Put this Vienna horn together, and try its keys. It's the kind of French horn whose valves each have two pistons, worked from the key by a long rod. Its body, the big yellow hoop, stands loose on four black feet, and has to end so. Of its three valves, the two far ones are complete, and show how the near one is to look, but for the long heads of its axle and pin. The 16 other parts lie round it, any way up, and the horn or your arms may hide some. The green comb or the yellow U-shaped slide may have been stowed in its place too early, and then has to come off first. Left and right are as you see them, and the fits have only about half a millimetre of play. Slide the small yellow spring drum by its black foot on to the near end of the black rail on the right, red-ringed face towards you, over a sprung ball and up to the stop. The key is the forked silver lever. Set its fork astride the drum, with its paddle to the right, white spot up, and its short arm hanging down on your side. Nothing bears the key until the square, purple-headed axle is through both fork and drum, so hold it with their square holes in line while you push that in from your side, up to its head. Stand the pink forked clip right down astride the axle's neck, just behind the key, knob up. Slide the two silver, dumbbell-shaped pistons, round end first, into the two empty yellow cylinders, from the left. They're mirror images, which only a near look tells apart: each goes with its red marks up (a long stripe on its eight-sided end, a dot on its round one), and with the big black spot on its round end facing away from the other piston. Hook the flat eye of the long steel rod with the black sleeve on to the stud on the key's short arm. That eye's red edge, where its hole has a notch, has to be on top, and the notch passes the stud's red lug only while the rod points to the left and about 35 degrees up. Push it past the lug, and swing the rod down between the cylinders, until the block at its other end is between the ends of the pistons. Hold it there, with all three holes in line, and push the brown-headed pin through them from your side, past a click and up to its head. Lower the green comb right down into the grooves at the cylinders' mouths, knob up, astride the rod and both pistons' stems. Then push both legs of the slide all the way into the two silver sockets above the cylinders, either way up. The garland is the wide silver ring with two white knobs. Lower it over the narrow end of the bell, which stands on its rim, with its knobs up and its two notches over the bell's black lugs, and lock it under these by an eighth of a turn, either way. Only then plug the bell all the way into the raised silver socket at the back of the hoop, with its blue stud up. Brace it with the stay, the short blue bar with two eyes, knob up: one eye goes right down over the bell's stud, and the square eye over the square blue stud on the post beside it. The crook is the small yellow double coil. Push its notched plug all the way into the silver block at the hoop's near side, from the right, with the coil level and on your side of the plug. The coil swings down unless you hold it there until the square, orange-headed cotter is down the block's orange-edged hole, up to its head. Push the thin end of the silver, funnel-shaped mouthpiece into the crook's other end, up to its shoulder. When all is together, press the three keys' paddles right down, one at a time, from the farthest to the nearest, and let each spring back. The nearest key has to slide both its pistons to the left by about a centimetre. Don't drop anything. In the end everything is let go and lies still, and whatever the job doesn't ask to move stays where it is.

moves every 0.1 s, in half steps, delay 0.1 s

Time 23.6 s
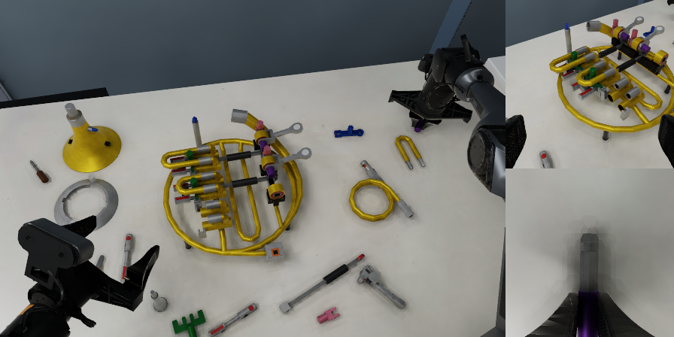C556 R592682401509597521593499463014 L454636311538542582591500458100

R399438462504492499490
R371456445502488498490
R367472431500486500490
R374478426502488500490
R383480417504488501490
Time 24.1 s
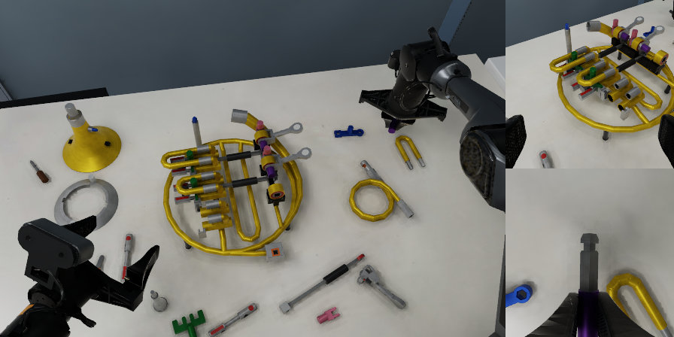C556 R570672391508598520595498470014 L454636311538542582591500458100

R392480412506488501490
R400484401506488501490
R405486394506486501490
R417490386506486501490
R424494381506486503490
